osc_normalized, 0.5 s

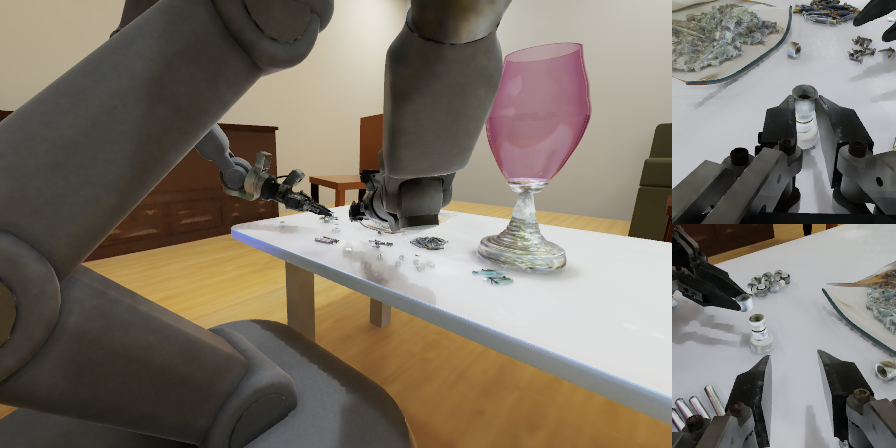R 267 42 58, 47 81 -34, 87 -50 0, 30. L 277 153 50, 47 -82 -33, -87 -50 0, 14. Camera -287 -452 217, 68 70 -23, 72 -70 0

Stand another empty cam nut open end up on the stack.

[0.000, 0.000, 0.000, 0.000, 0.000, 0.000, 0.35, 0.023, -0.053, -0.013, 0.004, 0.001, -0.005, 0.79]
